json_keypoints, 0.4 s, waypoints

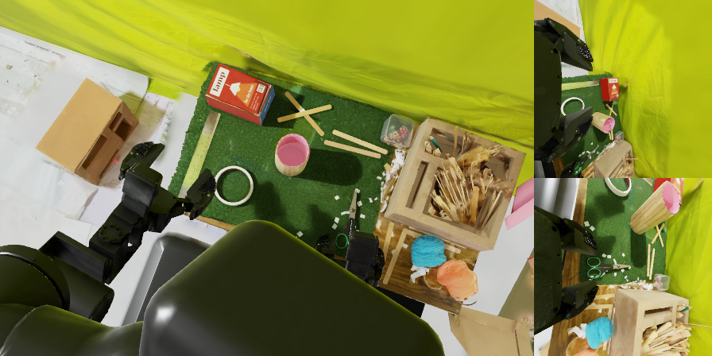R 232 -103 11, 56 9 -82, 17 -99 0, 58. L 265 233 195, 80 -11 -59, -15 -99 -1, 82. Camera 138 35 1212, 13 5 -99, 34 -94 0
{"right": {"points": [165.3, -114.2, 110.2, 226.0, -65.0, 11.2, 238.9, -141.8, 11.5]}, "left": {"points": [169.6, 246.8, 265.8, 257.6, 182.5, 194.1, 273.0, 283.8, 195.3]}}

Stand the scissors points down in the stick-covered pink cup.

{"right": {"points": [173.6, -103.6, 185.8, 248.4, -56.0, 98.7, 240.0, -117.8, 81.7]}}
